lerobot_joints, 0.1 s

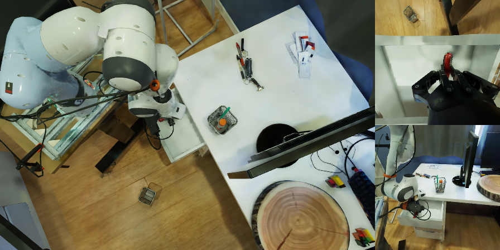R joints 38 55 -4 -144 -9 198 -21, 274 200 -109, -1 -1 -100, -91 40 1, 23. Camera 526 42 1038, -13 16 -98, 78 63 0
{"j1.pos": 38.4, "j2.pos": 54.7, "j3.pos": -3.6, "j4.pos": -144.1, "j5.pos": -8.7, "j6.pos": 198.3, "j7.pos": -20.6, "grip.pos": 27}

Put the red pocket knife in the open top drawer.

{"j1.pos": 38.1, "j2.pos": 57.7, "j3.pos": -3.6, "j4.pos": -140.5, "j5.pos": -9.5, "j6.pos": 198.8, "j7.pos": -21.4, "grip.pos": 0}
